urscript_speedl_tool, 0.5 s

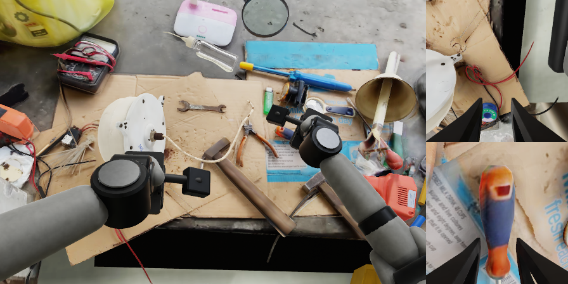R 280 824 401, 3 97 24, 43 -23 87, 35. L -77 649 191, 0 100 -1, -1 -1 -100, 28. Camera 844, 6 90 42, 100 -6 0

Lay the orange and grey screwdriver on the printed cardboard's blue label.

speedl(in_tool([-0.001, 0.000, -0.094, 0.00, 0.00, 0.00]), a=5) # right
rq_move(152) # right
speedl(in_tool([0.000, 0.000, 0.000, 0.00, 0.00, 0.00]), a=5) # left
rq_move(174) # left
